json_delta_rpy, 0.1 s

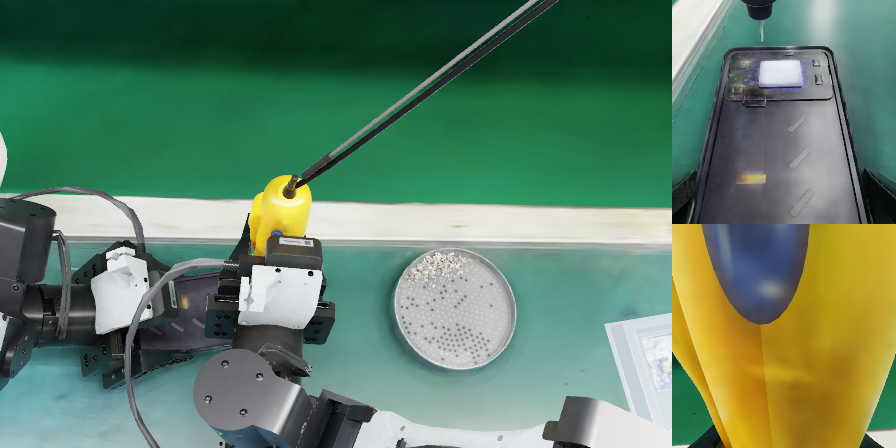R 256 -47 162, 99 -6 -11, -6 -100 -1, 39. L 222 39 13, 14 -85 -50, -99 -17 0, 80. Camera -6 12 865, 35 -15 -92, -4 -99 15

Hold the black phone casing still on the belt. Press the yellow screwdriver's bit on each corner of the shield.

{"right": {"position": {"x": 0.1, "y": -0.2, "z": -2.7}, "grip": 0.00}, "left": {"grip": 0.39}}
